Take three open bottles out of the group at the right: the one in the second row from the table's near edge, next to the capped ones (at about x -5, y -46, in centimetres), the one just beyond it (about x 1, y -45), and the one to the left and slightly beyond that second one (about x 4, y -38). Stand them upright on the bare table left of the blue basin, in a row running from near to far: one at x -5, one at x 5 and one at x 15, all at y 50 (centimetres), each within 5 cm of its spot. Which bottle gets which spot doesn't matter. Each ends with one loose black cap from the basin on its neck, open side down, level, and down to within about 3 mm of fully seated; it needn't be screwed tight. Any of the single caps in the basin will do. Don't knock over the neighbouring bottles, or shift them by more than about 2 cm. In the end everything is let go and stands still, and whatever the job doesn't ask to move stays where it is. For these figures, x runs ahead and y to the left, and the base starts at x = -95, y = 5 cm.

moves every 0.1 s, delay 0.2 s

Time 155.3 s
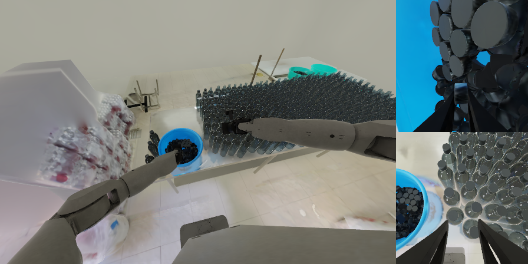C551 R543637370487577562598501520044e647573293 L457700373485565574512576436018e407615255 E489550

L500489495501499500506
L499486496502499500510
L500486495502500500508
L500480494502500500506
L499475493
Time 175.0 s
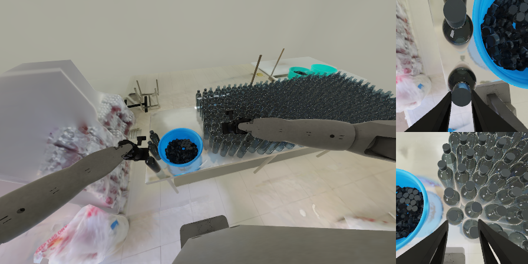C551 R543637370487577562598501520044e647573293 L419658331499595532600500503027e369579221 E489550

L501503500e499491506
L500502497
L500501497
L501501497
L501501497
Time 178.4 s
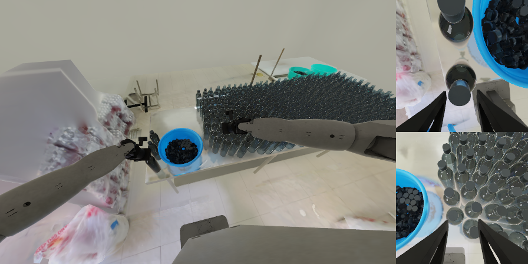C551 R543637370487577562598501520044e647573293 L419660330499596529600500503042e369578223 E489550

L500486501503500501500
L500475501506500501500
L500459501509501500500
L495452501511500500500
L495457500510499501500
L497467499508499501500
L499483499504500500500
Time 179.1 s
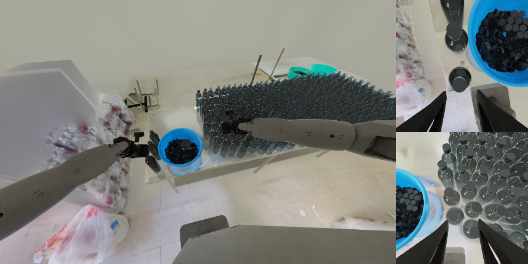C551 R543637370487577562598501520044e647573293 L420645331499591540600500502042e366573219 E489550

L499494499e498491498
Le499493501
L499496501
L499494503
L499497501
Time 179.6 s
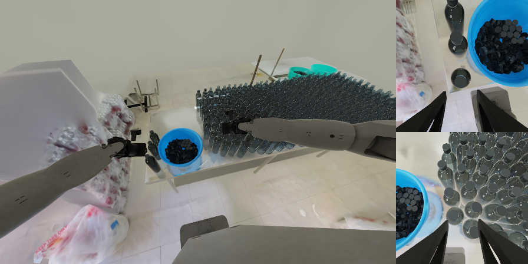C551 R543637370487577562598501520044e647573293 L420640331499590545600500502042e365570216 E489550

hold
hold
hold
hold
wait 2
L500498500
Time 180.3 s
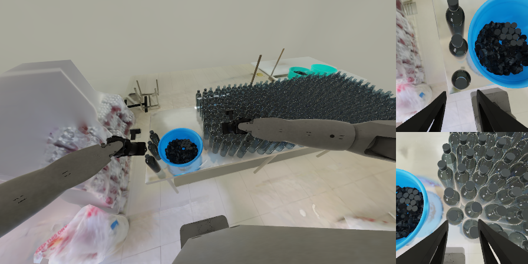C551 R543637370487577562598501520044e647573293 L420639331499589545600500502042e365569216 E489550

L500498500
L500498500
L500498500
L500498500
hold
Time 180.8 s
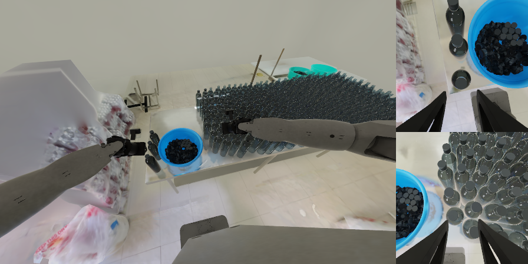C551 R543637370487577562598501520044e647573293 L420639331499589545600500502042e365569216 E489550

hold
L500498500
L500498500
hold
hold
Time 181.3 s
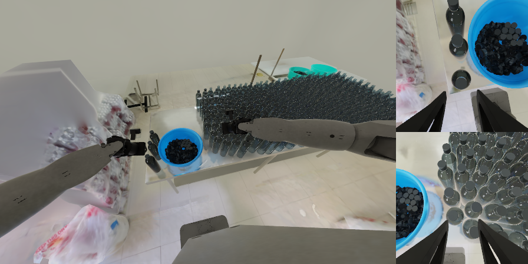C551 R543637370487577562598501520044e647573293 L420639331499589545600500502042e365569216 E489550

hold
hold
hold
hold
hold
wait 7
done
